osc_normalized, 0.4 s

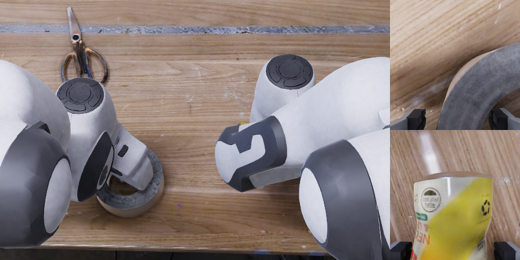R 482 -138 45, 0 0 -100, 95 -32 0, 78. L 447 168 28, 0 0 -100, -50 -87 0, 62. Camera 18 -6 1127, 42 1 -91, 1 -100 0

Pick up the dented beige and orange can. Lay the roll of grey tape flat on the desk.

[0.000, 0.000, -0.001, 0.000, 0.000, 0.000, -0.83, 0.002, -0.003, 0.000, 0.000, 0.001, -0.001, -0.42]
